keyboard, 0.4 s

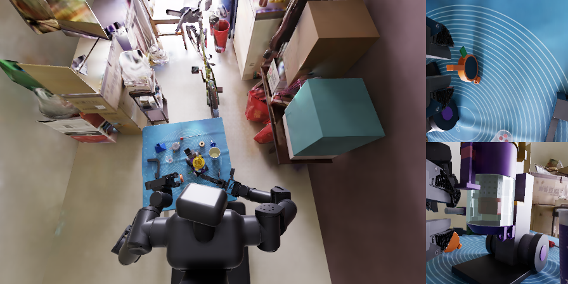R -82 1231 210, -93 2 37, 5 100 6, 22. L -251 1228 188, 21 95 22, -24 -17 96, 23. Camera 1341, -1 94 35, 100 1 0

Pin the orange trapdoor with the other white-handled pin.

R> z2 L> d2 f6 w2
